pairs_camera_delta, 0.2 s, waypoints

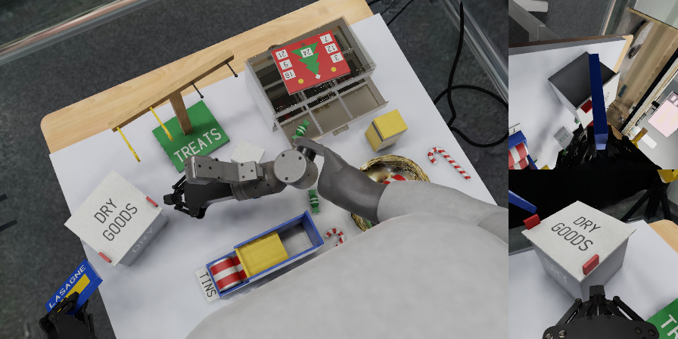R -161 57 939, -92 21 34, -12 -96 27, 0. L -284 212 808, -6 -57 82, -60 -63 -49, 12. Camera 1012, 0 -27 -96

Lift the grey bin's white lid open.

R: position x=-8 y=+5 z=+3 rotation rx=+0.1 ry=+0.2 rz=+0.0 | L: rotation rx=+0.0 ry=+0.0 rz=-0.1 grip=-12
